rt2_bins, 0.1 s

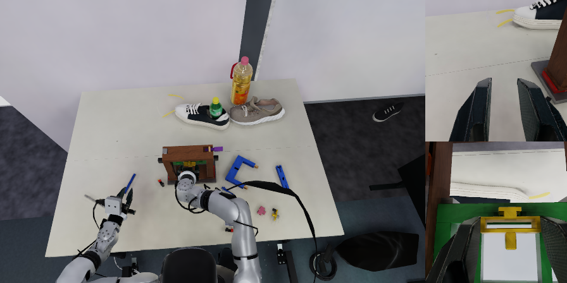R 408 27 139, 76 -4 -65, 4 100 -1, 45. L 320 252 151, 96 -20 -20, -21 -98 -3, 21. Camera 36 -40 1035, 47 -3 -88, -5 -100 1

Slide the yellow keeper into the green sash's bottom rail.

0 128 128 128 128 128 128 255 128 128 128 128 128 128 192
